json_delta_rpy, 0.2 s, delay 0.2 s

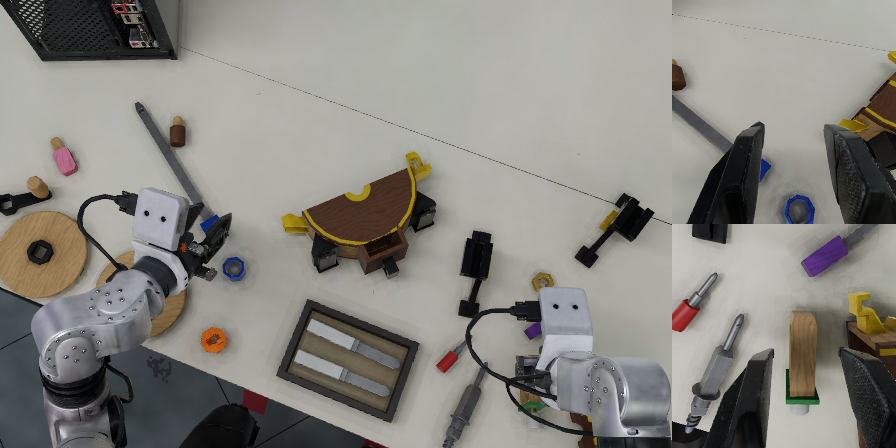R 289 -216 69, 18 8 -98, 35 -94 -1, 35. L 306 198 114, 86 -10 -50, 0 -98 19, 34. Camera 105 -38 942, 28 11 -95, 37 -93 0

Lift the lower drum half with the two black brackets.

{"right": {"grip": 0.44}, "left": {"position": {"x": 5.8, "y": 9.1, "z": -13.1}, "rotation": {"roll": 0.9, "pitch": 3.5, "yaw": 10.3}, "grip": 0.43}}
